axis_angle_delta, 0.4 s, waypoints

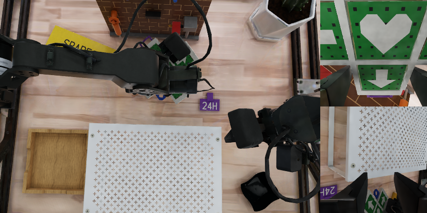R -104 -162 247, -26 58 -77, -7 79 61, 28. L 110 4 100, 56 -7 -82, -52 74 -42, 61. Camera -116 -12 742, 14 0 -99, 3 -100 0

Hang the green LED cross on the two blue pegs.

right position: 0.0 0.0 0.0; gripper: 2.8
left position: 0.3 0.5 1.5; rotation: -0.58 -0.15 0.80 30.0; gripper: 2.0
